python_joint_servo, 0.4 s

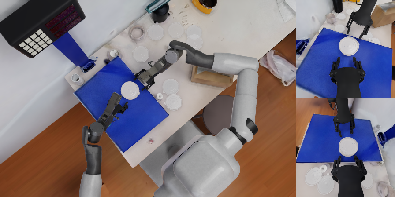R joints 61 52 -69 -94 31 21 54, 446 -81 135, 12 70 -70, 99 -2 15, 56. L joints -52 49 60 -103 -43 44 -36, 444 45 130, 23 -67 -70, -95 -32 -1, 55. Camera 237 57 1544, 9 -8 -99, -66 -75 0
right.servo_j([1.072, 0.908, -1.196, -1.636, 0.548, 0.369, 0.947])
right.gripper.move(0.056)
left.servo_j([-0.914, 0.857, 1.045, -1.803, -0.746, 0.766, -0.629])
left.gripper.move(0.055)

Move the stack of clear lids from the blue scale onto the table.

right.servo_j([1.092, 0.816, -1.231, -1.523, 0.510, 0.302, 0.998])
right.gripper.move(0.055)
left.servo_j([-0.841, 0.791, 1.013, -1.836, -0.780, 0.832, -0.481])
